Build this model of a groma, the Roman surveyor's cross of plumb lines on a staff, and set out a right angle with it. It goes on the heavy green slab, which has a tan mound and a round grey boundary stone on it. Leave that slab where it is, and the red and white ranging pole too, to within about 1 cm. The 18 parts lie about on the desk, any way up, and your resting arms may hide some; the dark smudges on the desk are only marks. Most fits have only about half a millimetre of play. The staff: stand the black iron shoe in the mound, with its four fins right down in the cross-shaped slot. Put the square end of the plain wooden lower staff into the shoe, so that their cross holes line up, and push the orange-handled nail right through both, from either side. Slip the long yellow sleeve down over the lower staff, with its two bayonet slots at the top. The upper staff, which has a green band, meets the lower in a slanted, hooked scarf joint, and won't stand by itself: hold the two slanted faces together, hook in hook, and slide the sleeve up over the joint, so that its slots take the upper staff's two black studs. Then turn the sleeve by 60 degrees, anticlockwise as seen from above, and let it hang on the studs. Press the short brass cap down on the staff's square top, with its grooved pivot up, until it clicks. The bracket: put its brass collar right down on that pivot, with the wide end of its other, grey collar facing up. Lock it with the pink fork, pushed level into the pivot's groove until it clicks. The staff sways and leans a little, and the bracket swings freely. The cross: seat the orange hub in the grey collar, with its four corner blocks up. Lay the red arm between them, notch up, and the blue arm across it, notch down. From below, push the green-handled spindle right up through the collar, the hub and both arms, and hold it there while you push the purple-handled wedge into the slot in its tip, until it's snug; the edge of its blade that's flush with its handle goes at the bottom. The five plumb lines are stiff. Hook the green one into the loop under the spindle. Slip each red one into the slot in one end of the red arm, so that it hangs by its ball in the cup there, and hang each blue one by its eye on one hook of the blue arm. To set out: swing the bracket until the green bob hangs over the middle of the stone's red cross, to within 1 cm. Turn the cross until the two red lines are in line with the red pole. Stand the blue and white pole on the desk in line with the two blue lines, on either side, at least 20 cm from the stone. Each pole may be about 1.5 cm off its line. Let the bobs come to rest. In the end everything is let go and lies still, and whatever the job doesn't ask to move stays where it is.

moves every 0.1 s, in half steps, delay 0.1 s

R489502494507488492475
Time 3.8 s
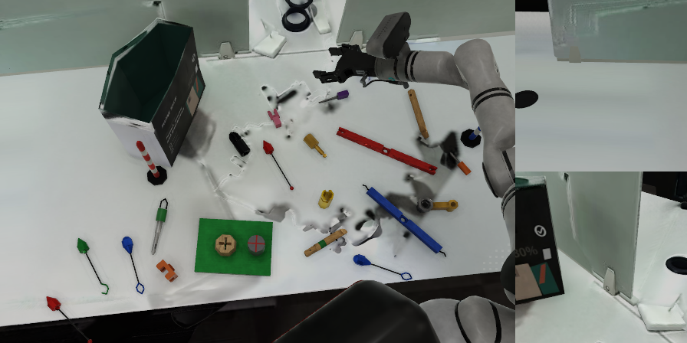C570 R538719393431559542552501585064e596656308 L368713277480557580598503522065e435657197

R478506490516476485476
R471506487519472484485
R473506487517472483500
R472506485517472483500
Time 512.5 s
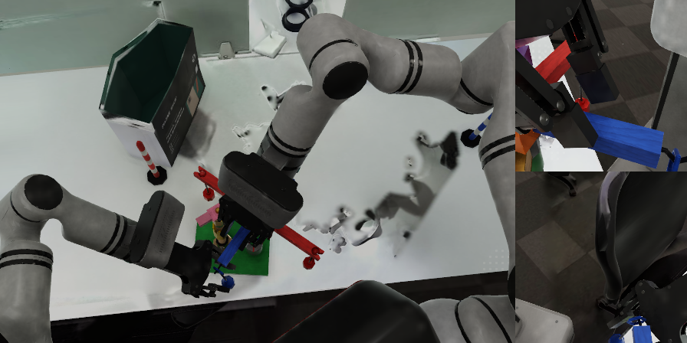C570 R495675286466586462418493557030e571621324 L491698275571569483477500403033e441633237

R500498489496496500500 L490488503
R500500489496496500500 L490488503
R500500489495496502500 L490488503
R499498491496496500500 L493490502
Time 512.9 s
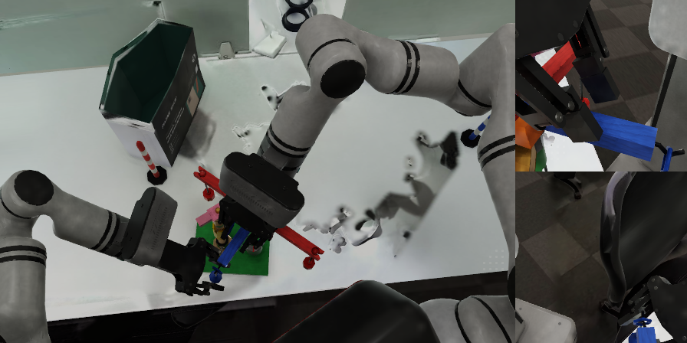C570 R495676285467585460417494555030e571622324 L489695275571569483477500403033e441632238

R498496493 L497494501
R499496491
R499496491
R498496493
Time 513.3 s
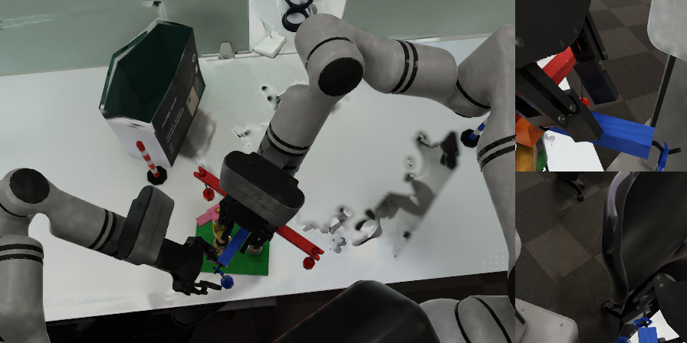C570 R495676285467585459416494554030e571623324 L488695275571569483477500403033e441631238

R498496493
R498496493
R498496493
R498496493
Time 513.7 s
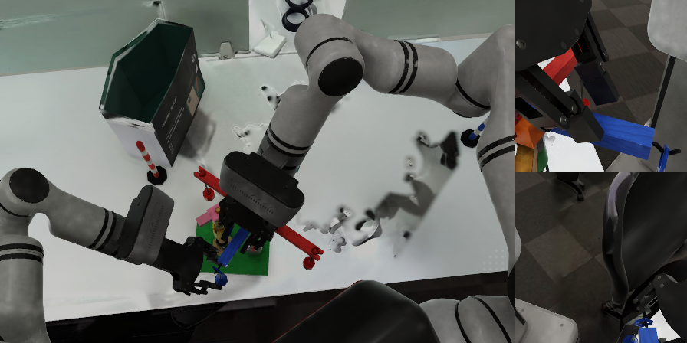C570 R495676285468585459416494554030e571623324 L488694275571569483477500403033e441631238

R500496496
hold
hold
hold
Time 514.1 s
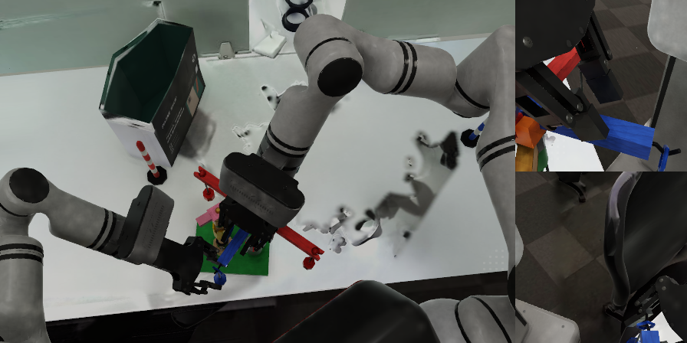C570 R495676284468585458416495554030e571623324 L488694275571569483477500403033e441631238

hold
hold
hold
hold
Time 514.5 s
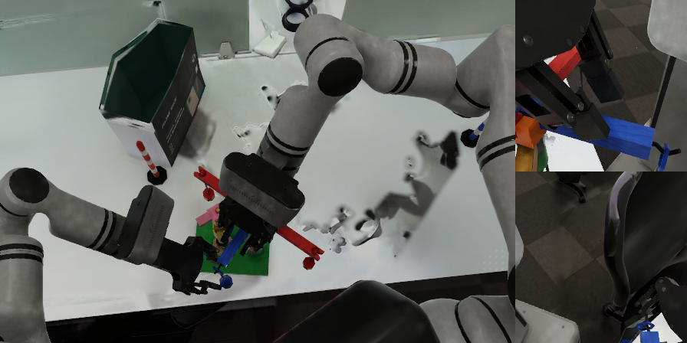C570 R495676284468585458416495554030e571623324 L488694275571569483477500403033e441631239

hold
hold
hold
hold
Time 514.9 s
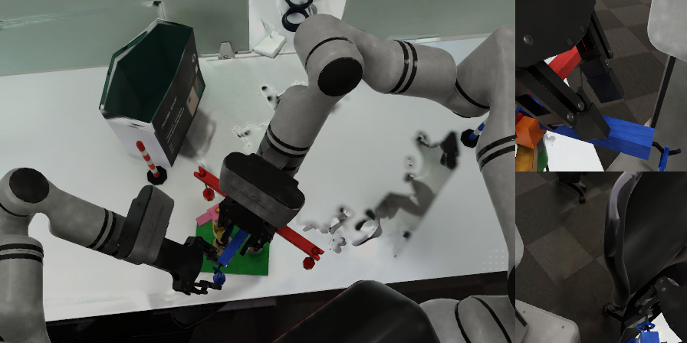C570 R495675284468585458416495554030e571623324 L488694275571569483477500403033e441631239

hold
hold
hold
hold
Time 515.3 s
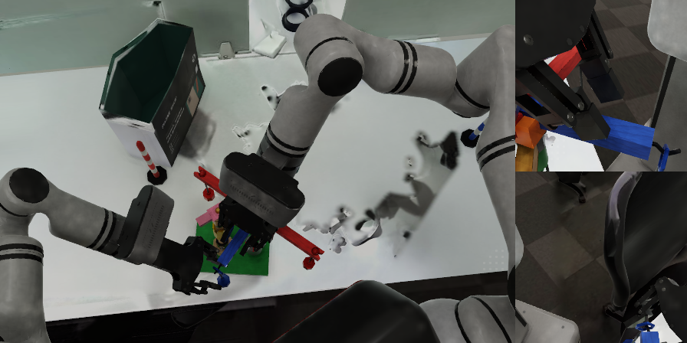C570 R495675284468585458416495554030e571623324 L488694275571569483477500403033e441631239

hold
hold
hold
hold
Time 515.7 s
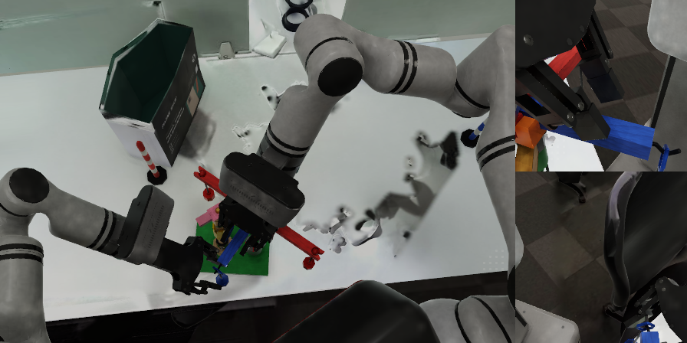C570 R495675284468585458416495554030e571623324 L488694275571569483477500403033e441631239

hold
hold
hold
hold
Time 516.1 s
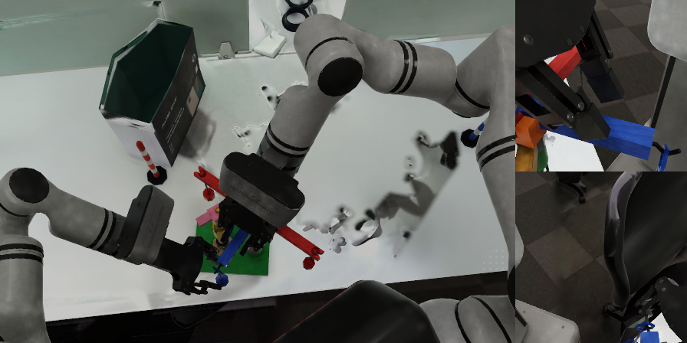C570 R495675284468585458416495554030e571623324 L488694275571569483477500403033e441631239

hold
R496510494
R491518490501502503500
R492522488
R495518492
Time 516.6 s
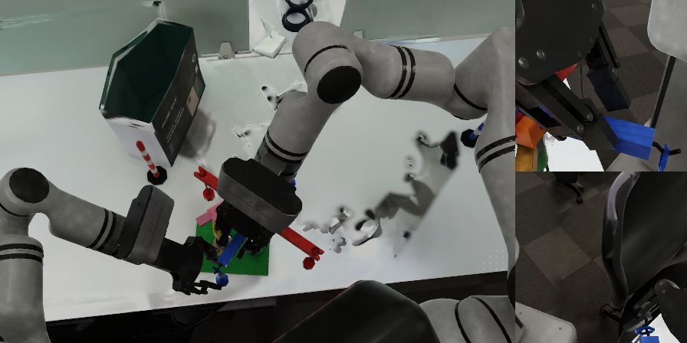C570 R494677283466585459416493554030e570624324 L488694275571569483477500403033e441631239

R495516492
R498512495
R498512495
R496514494
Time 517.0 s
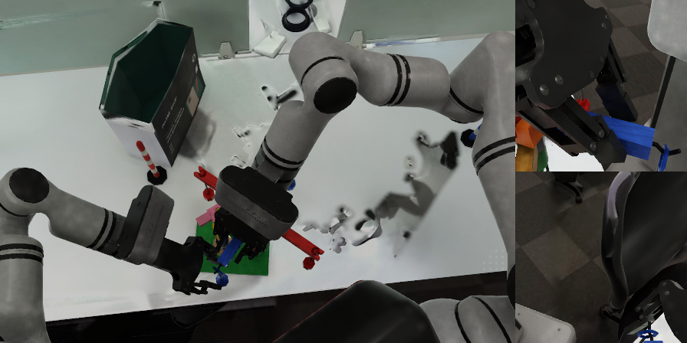C570 R493680282466585459416493555030e570626323 L488694275571569483477500403033e441631239

R497514492
R498510495500500500495
R499504497500500500495
R501502498500500500494
